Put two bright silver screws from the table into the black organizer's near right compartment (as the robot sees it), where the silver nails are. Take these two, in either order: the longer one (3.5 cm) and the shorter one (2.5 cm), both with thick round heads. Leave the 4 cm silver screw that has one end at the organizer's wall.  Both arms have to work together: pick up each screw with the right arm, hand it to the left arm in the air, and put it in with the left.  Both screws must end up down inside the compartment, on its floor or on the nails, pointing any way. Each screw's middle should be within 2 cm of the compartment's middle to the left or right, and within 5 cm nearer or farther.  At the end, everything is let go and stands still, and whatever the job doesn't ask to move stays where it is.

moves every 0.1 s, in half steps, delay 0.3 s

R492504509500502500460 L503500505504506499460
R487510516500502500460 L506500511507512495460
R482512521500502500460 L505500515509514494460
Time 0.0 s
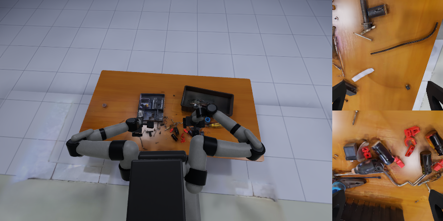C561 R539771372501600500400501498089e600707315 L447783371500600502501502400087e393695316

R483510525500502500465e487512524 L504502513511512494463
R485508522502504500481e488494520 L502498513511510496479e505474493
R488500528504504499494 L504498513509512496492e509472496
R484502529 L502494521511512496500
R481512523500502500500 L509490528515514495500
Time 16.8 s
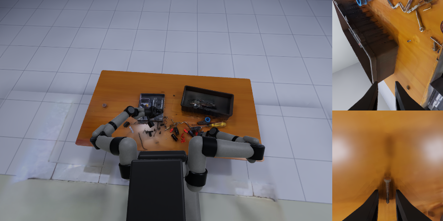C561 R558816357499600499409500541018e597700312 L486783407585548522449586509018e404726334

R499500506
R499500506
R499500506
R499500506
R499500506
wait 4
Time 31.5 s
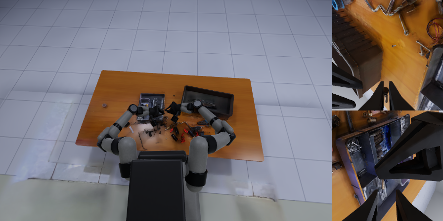C561 R494784410423562516440422517019e579727339 L490791410573565518433574505006e410737335

R521504476489518485500 L496506507496504522495
R518502483492512488500 L501502506497504514495
R512504482494512491500 L499502504497504514495
R508506479494514489500 L498506502497504516495
R504510468490514488500 L499504504498504518495
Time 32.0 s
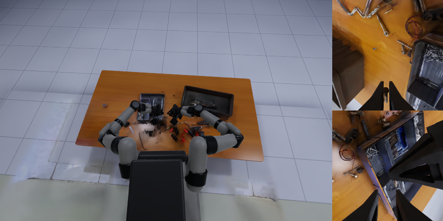C561 R498785404432571519436430531019e585721334 L488794411561578515421561504006e412733339

R508510471490514488500 L499504506496504518495
R507504483493510493500 L501500504498504512495
R504504482495508493500 L501500504498502508495
R500508478494510491500 L500502500498502510495
R496510469492510490500 L498506502497504514495
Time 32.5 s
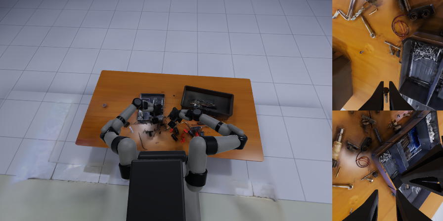C561 R498786399440577521435437543019e588718331 L487796412549586511413549503006e415730343

R498510471491512492500 L499502504497504514495
R499508473493512493500 L499500506499504514495
R500508478493508493500 L502500502498504510495
R498508477493508493500 L500502502498502510495
R498508477494512491500 L498504502498502512495
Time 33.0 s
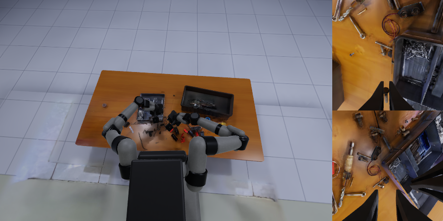C561 R497788393446582522436444552019e589717329 L486798413540591509408540503006e418728346

R494508468494510491500 L499502504497504514495
R496508471494510491500 L501500506497504514495
R497508475494510491500 L503500505498504512495
R496506477495508493500 L502500502498504510495
R496506477495508493500 L500502502498502510495
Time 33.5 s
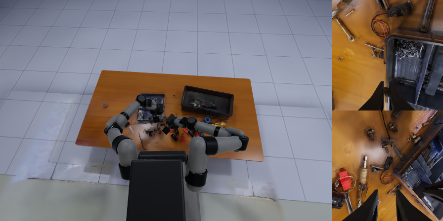C561 R496790386453586521437451561019e589717328 L485800414530595506405530503006e421727348

R495508475493510493500 L497502504498502512495
R491508472493510493500 L499502504497504514495
R489506471493508493500 L501502504497504514495
R490506469493508493500 L504502503498504512495
R493506476493508493500e489494514 L502500502498504510495
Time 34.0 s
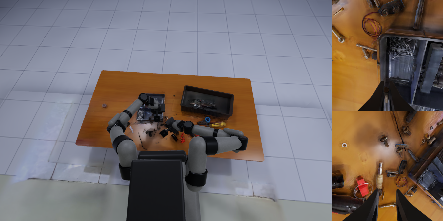C561 R496793380462590521441459569019e588718329 L483801415519598504402518503006e426725351

R490508478493510493500e484494519 L500502502498504510495
R487504483495510493500 L500504502498504510495
R487510481493512493500 L502506502498504512495
R487512473491510492500 L502506502498504512495
R485510475493510493500 L501504504500504512495
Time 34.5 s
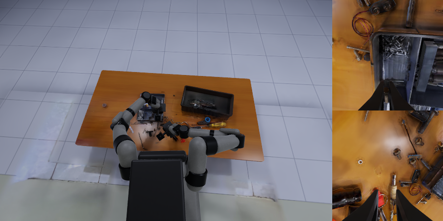C561 R493795373469593519445466576019e585719332 L483803415510600501401509503006e431724354

R491508484495508493500 L499500504500504508495
R486510487495506495500e475504524 L500502502
R484512489493510493500e468508528 L498506502
R480514488494512491500 L500510500
R476512487493510493500 L502512498500502502495
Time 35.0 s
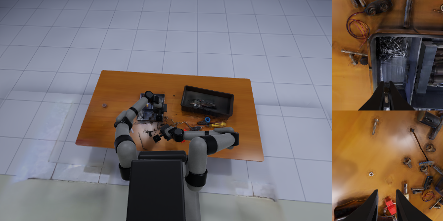C561 R490797368476596516449474582019e581723335 L483804416503600500400503504006e435723355

R479516482491510492500 L506512499
R488512489495508493500 L507510497
R486512487493506493500 L507510497
R486514489493508493500 L506510499
R484514491493510495500 L507510497
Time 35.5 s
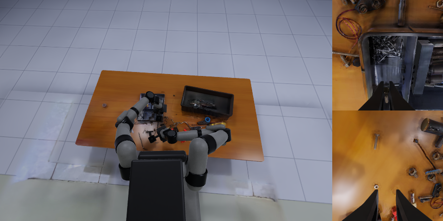C561 R485800365483598513456481588019e572727342 L482807416499600501400499505006e436724355

R486514487493508495500 L507510495
R489516485493508495500 L507508497
R490514488493506495500 L506508499
R491512486493506495500 L507508497
R494512489495506495500 L507506497
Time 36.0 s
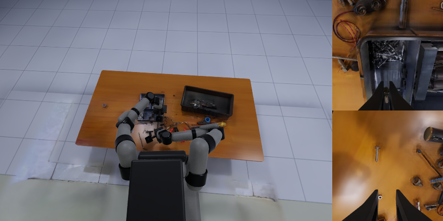C561 R482803364488599511461486591019e565731345 L482809416499600501400499505006e437725355

R494512489493506495500 L507506497
R498514489493506495500 L507506497
R497512493495506495500 L507506497
R498512491495506495500 L504508499
R500512492495506495500 L506508499
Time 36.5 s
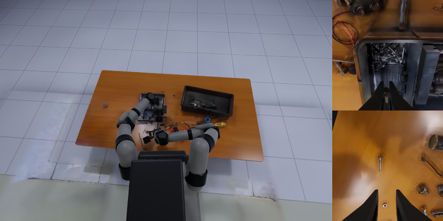C561 R480805362492599508465490593019e560733347 L482810416499600501400499505006e438726355

R500514490493506495500 L507506497
R500514492493506495500 L509506496
R498512491495506497500 L507506497
R497510493495506497500 L507506497
R499512494495506495500 L507506497
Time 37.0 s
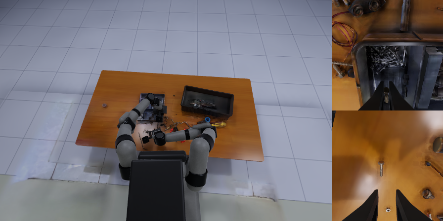C561 R479807362496600505469494595019e556735348 L482812417499600501400499505006e438727356

R499512494495506495500 L507506497
R497510493495504497500 L505506497
R501506494495504497500 L505504497
R503504495 L507502497
R503502496 L507502497
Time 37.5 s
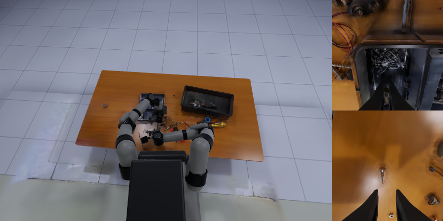C561 R478809361499600503472497596019e553736348 L482813417499600501400499505006e439727356

R502502498 L507502497
R504502499 L505502497
R505502497 L505500497
R505502497 L505500497
R505502497 L504500499
R505502497 L504500499
R505502497 L505500497
L505500497
L504500499
L504502499
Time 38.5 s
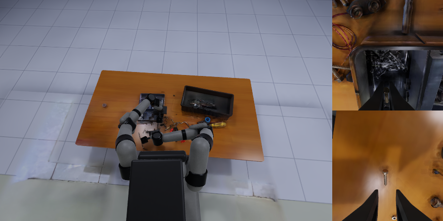C561 R478810361500600501473499596019e552737348 L482813416499600501400499505006e439727356

L505500497
L505500497
L505500497
L505502497
hold
L502502498
L505500497
L505500497
L505500497
L505500497
L505502497
hold
L502500498498500498514
L505500497498500498508
L504498499498500498506
L504494499
L504482499
L500472498
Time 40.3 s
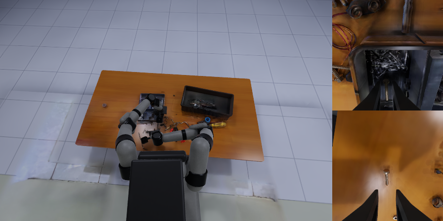C561 R478810360500600501474499596019e552737348 L482813416499600501400499505012e439727356

L495466503502502498500
L493464507
L491474506
L489476502504500493500
L488474498503498484500
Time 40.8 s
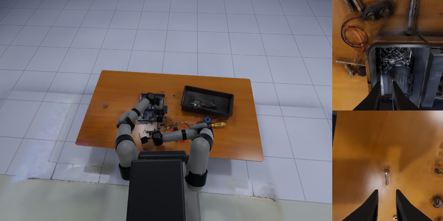C561 R478810360500600501474499596019e552737348 L483808415502600499400502505012e436726355

L484476497504496480500
L481480494505496476507
L484478491506498469507
L484490489503498476506
L477492491503496476500
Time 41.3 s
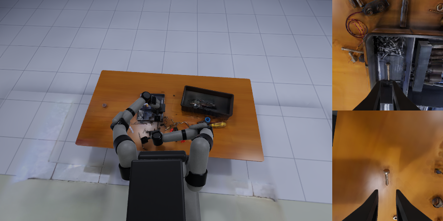C561 R478810360500600501474499596019e552737348 L481801415513599503401513505013e427724352

L481484492506496471500
L483484493505496475500
L475490493505496476500
L484484491506496471500
L485486491505498476500
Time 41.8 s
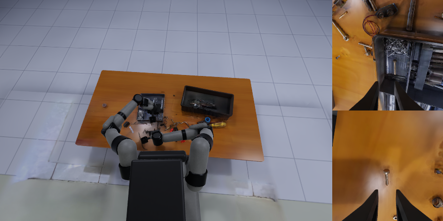C561 R478810360500600501474499596019e552737348 L479797413534594507406534505017e417725346

R500504500 L479490492504496478500
R500508500 L485484491505498473500
R498506502 L483486493505498475500
R497506504502498500500 L482492490504498478500
R497504504 L488488489504498478500
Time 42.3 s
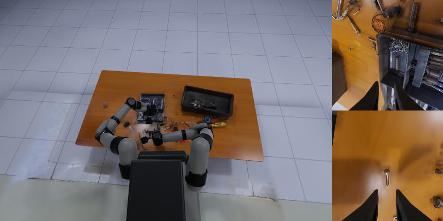C561 R478810360500600500474500597019e552737348 L476794411553584511415553504017e409727339

R496504501 L487486491504498480500
R496504501 L487488495504498482500
R496504501 L489490496503498484500
R496504501 L491490494503498484500
R495502503502496502500 L491490494503500484500
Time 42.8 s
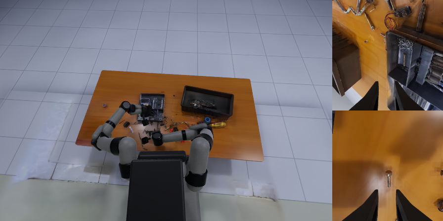C561 R479812360501600499474501597019e552738348 L473790409567572515426567505017e404730333

R495502503 L491490496503500486500
R497502505 L491490496502500488500
R495502505 L491492494502500488500
R497500505 L493494495502500492500
R497500505 L493494495502500492500
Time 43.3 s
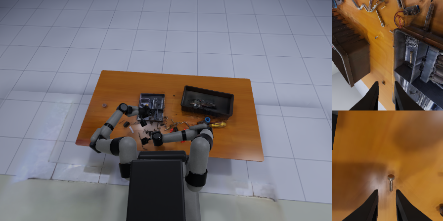C561 R478813359501600498473502596019e552738348 L471788408576563518436576506017e402731330

R497500505 L495490497504500491500
R495500505 L493490496504498489500
R495502505 L493492496502498488500
R496502507 L491492494502500488500
R496502507e499492504 L491492496502500488500
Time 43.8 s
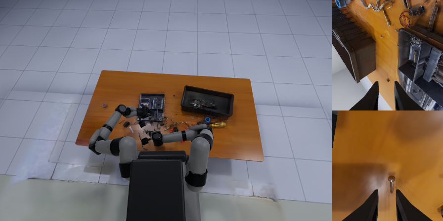C561 R478814359501600498473502596019e552738347 L470786407580557519441581507017e401732328

R496502507e497492505 L489492496502500488500
R499500506 L493494496502500492500e501528484
R495496507 L493498496e501524486
R495496505 L502506492
R495496505 L508506489
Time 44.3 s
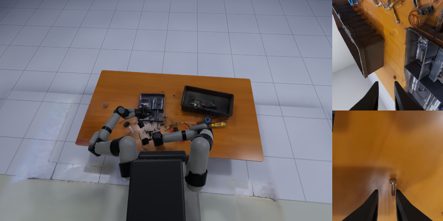C561 R479815359501600498474502596019e552738348 L467784407585549522449585508017e400734326

R495496505 L505504493
R495496505 L505502495
R495496505 L505502495
R495496503 L503502495
R496498501 L503502495
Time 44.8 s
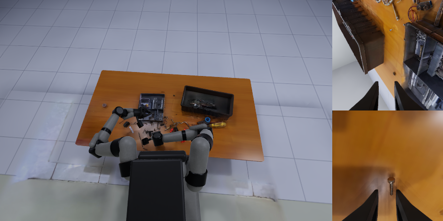C561 R479815359501600499473502596019e552738348 L467784407585549522449586508017e400736325

R498498502 L503502495
L503502495
L503502495
L503502495
L503502496
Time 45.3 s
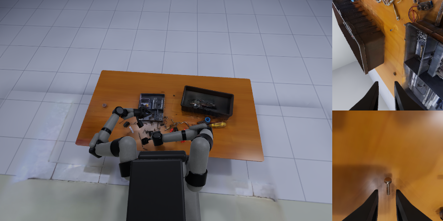C561 R478815360500600500473500596019e552738348 L467784407585548522449586508017e400736325

L503502496
hold
hold
R502504500500498500500
R502508502500496500500
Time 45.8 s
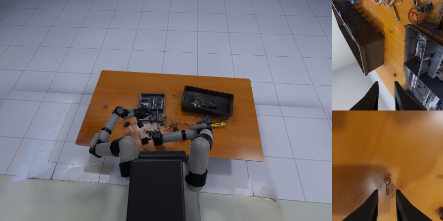C561 R478814360500600500473500596019e552738348 L467784407585549521449585508017e400737325

R504508503
R507510504
R507508504
R507510504
R509510504
R509510504
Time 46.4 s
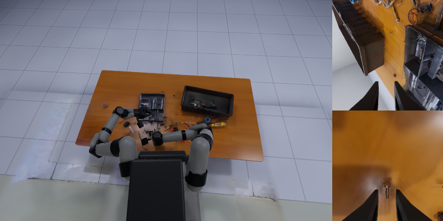C561 R477815360499600500470500595019e552738348 L467784406585549521449585508017e400737325

R508510502
R508510502
R500500500
hold
R502498500
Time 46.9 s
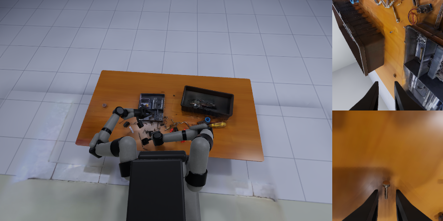C561 R478816360499600500470500595019e552738348 L467784406585549521449585508017e400737325

R504498501
R504500499
R504502499
R504502499
R502500498500500500481
R502500498500500500481
R502500498500500500493
hold
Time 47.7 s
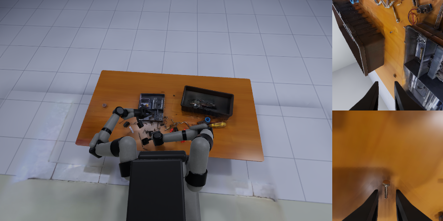C561 R478816360500600500470500595013e552738348 L467784406585549521449585508017e400737325

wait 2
R505490503502498502496
R509480506503496505496
R512472511505494505496
R512472513505494503496 Le504518493
R510478512504496503496 Le506524491
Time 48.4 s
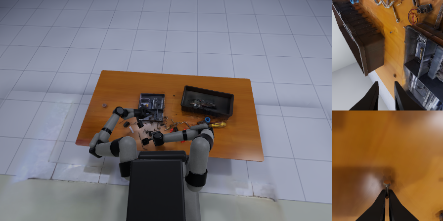C561 R478815360498600500469500595004e554737347 L467784406585549521449585508017e400737325

R509482516505494505496
R512482521505492505496
R515480527507492505496 L499496506
R515478529507494505496 L497496505
R512482523507494505496 L499496504e507518495
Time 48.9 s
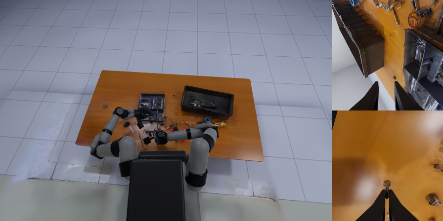C561 R481809362494600503462495592004e560732347 L468785405585548520449586508017e401740324

R511486525507494507496 L499496504e507522493
R511488529507492507496
R514490533507492505496 L502504498
R514490531505492505496
R512488531507492507496
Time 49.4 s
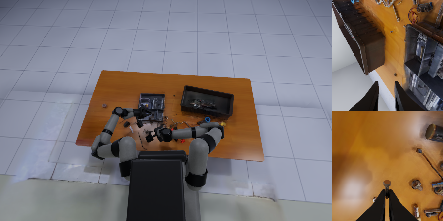C561 R483805368487599508456487589004e567728345 L468784406585549521449586508017e402742324

R513490529507492507496 Le507514495
R513492527505492505496 Le507516495
R512490531507494505496
R514490533507494505496
R514492531505492505496
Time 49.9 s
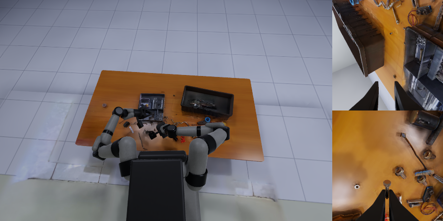C561 R486803375481598511450481584004e572725343 L467784406585549521449586508017e403743323

R514492531507492507496
R518494534507494505496
R516500522 Le505512495
R514498521504496503496 Le507514495
R509492526505492507496
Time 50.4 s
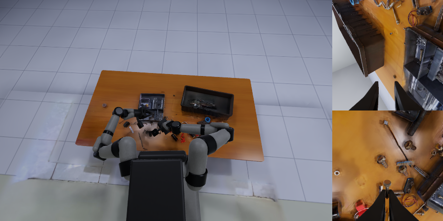C561 R487800382473595515444472578004e576722341 L468785406585549521449586508017e403745323

R517492536507494507496 L503504496
R518496532507494505496
R517496528505492505496
R513496525503494505496
R513494529507494507496
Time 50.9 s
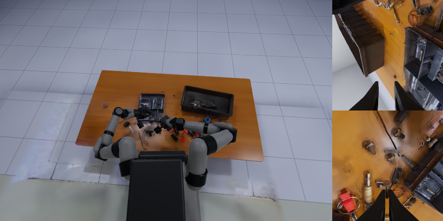C561 R489798387468593517441466573004e579720339 L468785406585549521449586508017e404746323

R509494528508490510496
R514494533508488510496
R514494531509488508496
R511494529510486510496
R505494527511482515496
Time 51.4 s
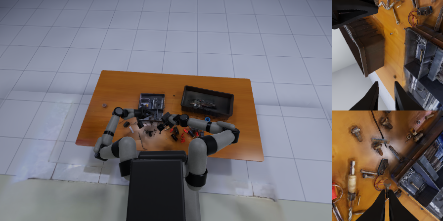C561 R490796393459589519437457565004e581718338 L468785406585549521449586508017e404746323

R507496526510486512496
R507498524508488510496 L512500500e507510497
R502496521510484512496 L524500501e508512500
R503494525512484513496 L535498499
R501498515507490507496 L525496499
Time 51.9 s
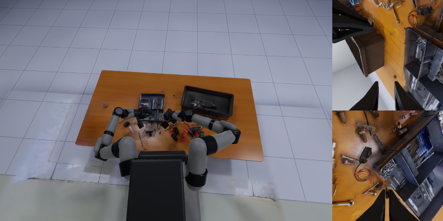C561 R491793400446582520434444550004e581718338 L468785406584550521448585508017e405747323

R495496513506490509496 L524496501
R495492517508488512496e493522503 L528496502
R502494523508488510496 L535496501
R499500514506490509496 L530494502
R496500511506490509496 L526494503
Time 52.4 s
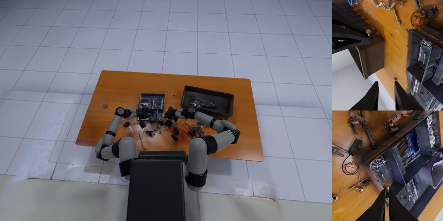C561 R492791404438576520434435538004e581720338 L472785406584550521447585508017e406748323

R496498511506490509496 L524494503
R497494516507492507496 L524494501
R498496512505492507496 L522494500
R496498509503492507496 L520494502
R498500510503494505496 L518496502
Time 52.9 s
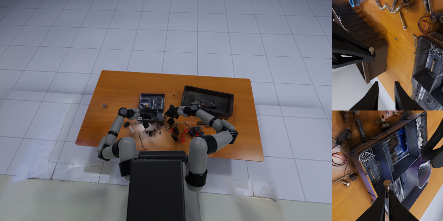C561 R492789408430569518436428525004e579723340 L478786406584550521448585508017e408749323

R498500510503496505496 L516496501
R498498508503496505496 L516494501
R500500508503496505496 L516494501
R498498508503496505496 L518494502
R498500510503496505496 L518494502
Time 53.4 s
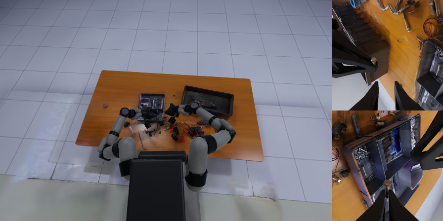C561 R491788410426565516437424519004e577725342 L481786406584550521448585508017e408750324

R498498510503496505496 L518494502
R498498510503496505496 L516494501
R498498508503494505496 L516494501
R498500508503494505496 L516494501
R498500508503496505496 L518494502
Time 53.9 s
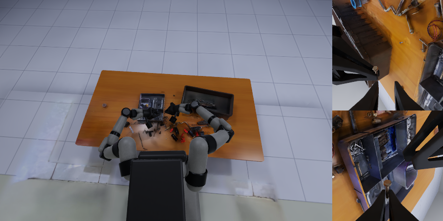C561 R491788412423562515439422514004e575726343 L483786406584550521448585508017e409751324

R497500505501496504496 L518494502
R499500504 L514494503
R499500504 L508492502
L506494501
L505494503
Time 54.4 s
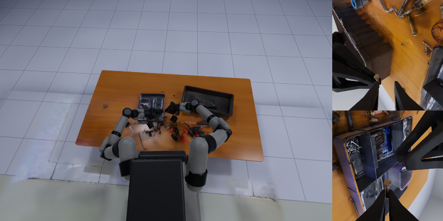C561 R491787413421560512441420509004e573727344 L485786406584550521448585508017e410751324

L504496503
L504496503
L504496503
L504496503
L504496503
L504494503
L504494503
L504496501
